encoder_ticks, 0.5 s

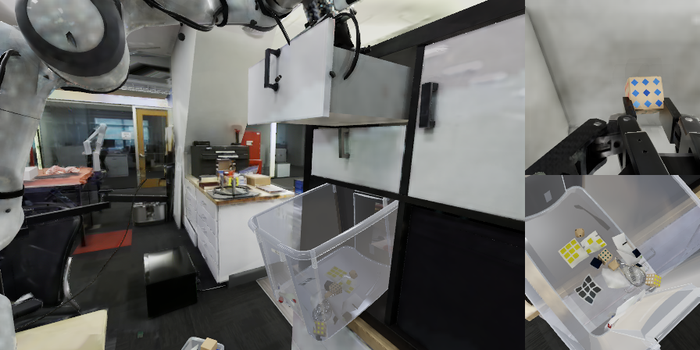R joints -3 19 2 -54 -1 103 2, 734 -25 652, 50 -3 -87, 6 100 -1, 27. Camera 235 -459 521, 48 86 -15, 87 -49 2
2011,2262,2067,1435,2035,3221,2068,27

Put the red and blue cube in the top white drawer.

1998,2257,2074,1374,2054,3298,2032,43
